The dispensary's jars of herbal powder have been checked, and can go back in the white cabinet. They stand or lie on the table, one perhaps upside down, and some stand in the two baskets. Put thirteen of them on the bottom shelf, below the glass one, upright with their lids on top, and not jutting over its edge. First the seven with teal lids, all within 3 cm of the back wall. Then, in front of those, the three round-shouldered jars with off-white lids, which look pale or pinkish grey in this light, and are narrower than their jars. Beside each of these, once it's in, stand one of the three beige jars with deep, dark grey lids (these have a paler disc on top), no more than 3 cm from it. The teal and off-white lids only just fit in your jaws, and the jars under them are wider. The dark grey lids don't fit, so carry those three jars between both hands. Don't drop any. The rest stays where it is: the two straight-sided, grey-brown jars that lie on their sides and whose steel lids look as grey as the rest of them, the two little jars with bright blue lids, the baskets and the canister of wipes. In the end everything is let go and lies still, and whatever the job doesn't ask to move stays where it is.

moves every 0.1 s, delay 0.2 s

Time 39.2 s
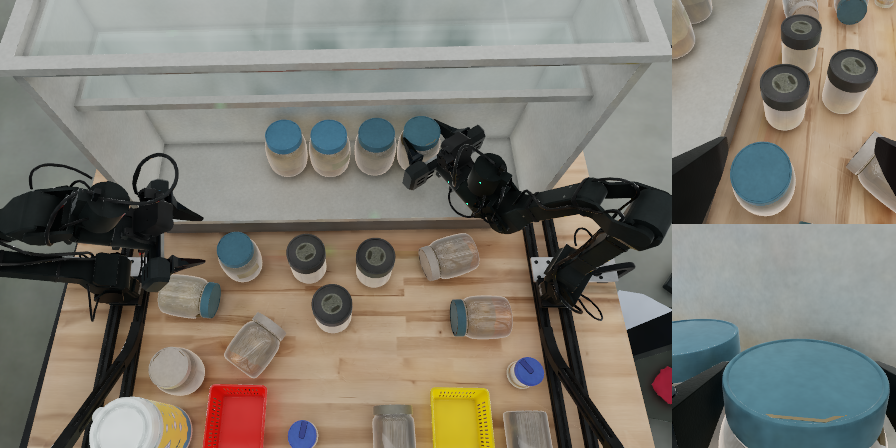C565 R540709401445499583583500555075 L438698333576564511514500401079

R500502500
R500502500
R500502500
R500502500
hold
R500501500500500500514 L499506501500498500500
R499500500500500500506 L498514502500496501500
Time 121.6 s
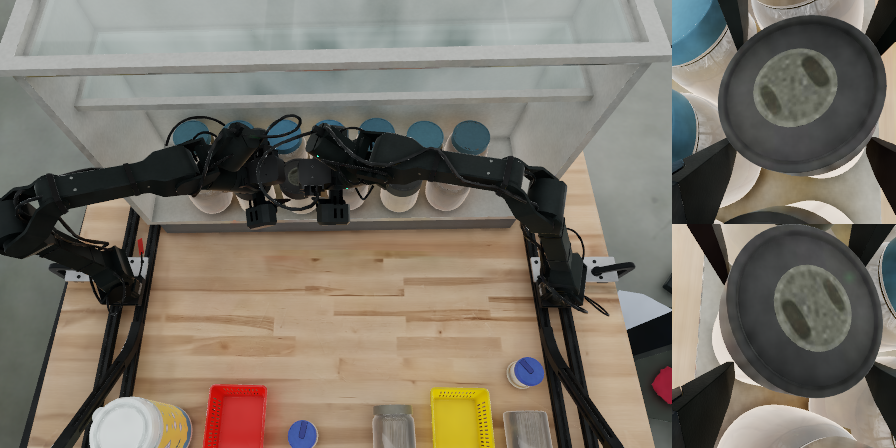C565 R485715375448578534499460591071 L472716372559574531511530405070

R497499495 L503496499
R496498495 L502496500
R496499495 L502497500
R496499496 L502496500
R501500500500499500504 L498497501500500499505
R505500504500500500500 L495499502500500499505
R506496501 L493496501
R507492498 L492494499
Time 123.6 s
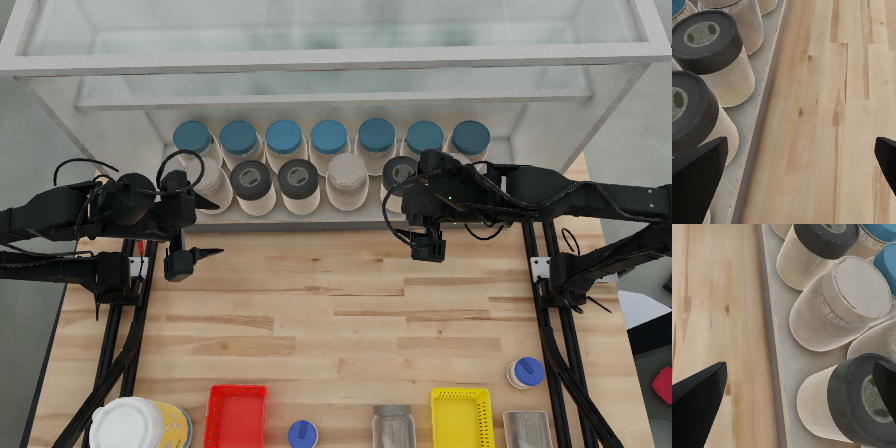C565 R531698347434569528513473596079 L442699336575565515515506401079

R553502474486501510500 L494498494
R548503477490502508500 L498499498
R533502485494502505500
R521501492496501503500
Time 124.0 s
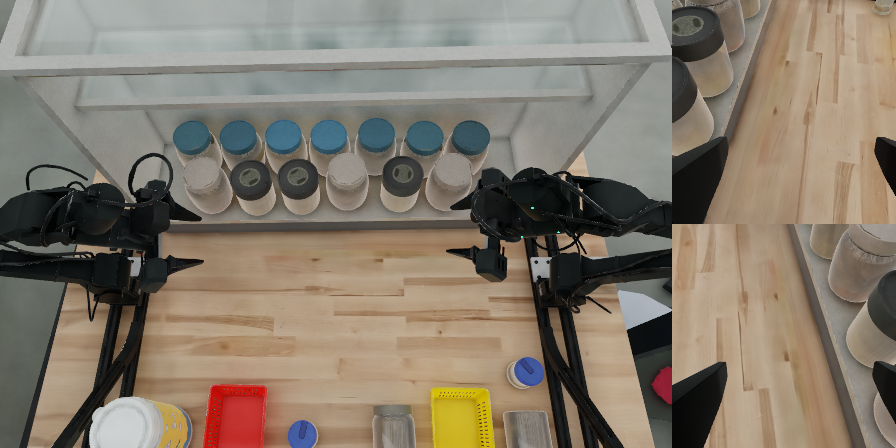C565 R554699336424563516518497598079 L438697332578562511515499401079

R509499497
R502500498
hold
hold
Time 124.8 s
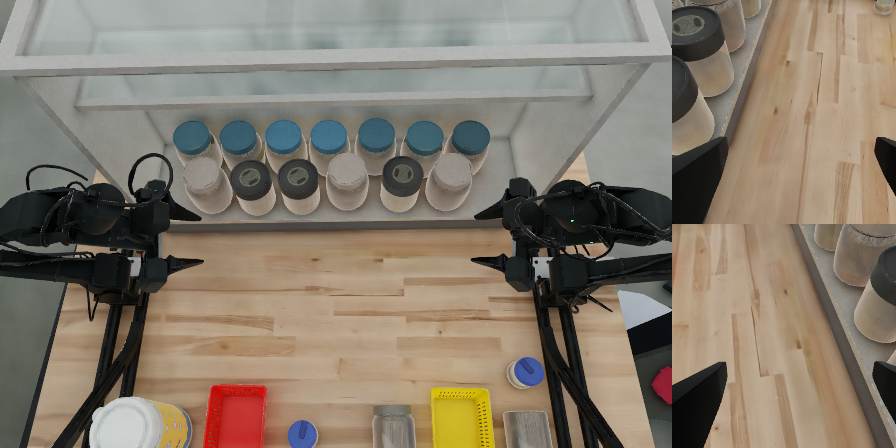C565 R558699334422561515518499598079 L438697332578562511515499401079

hold
hold
hold
hold
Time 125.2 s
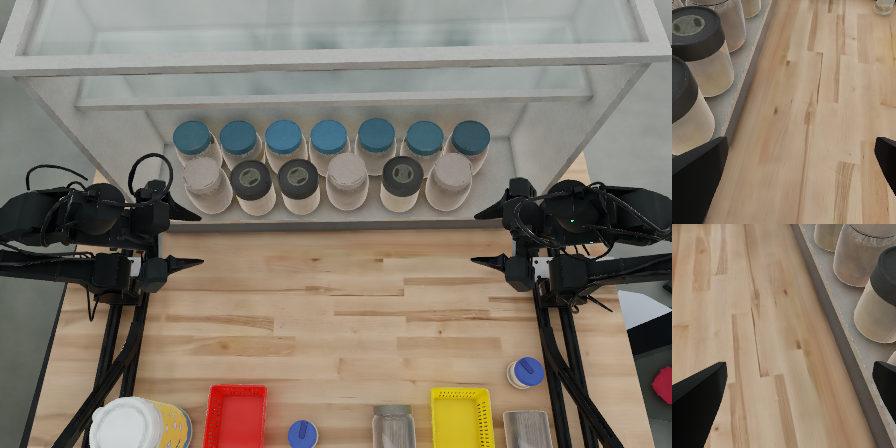C565 R558699335422561515518499598079 L438697332578562511515499401079

hold
hold
hold
hold
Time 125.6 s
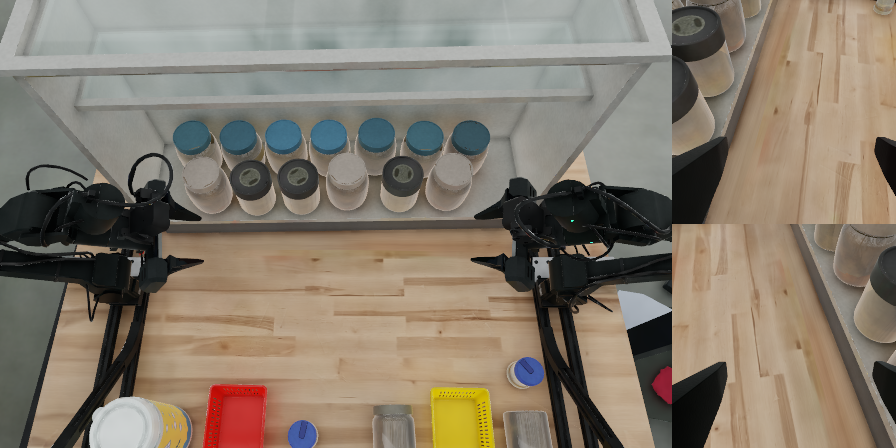C565 R558699335422561515519499598079 L438697332578562511515499401079

done
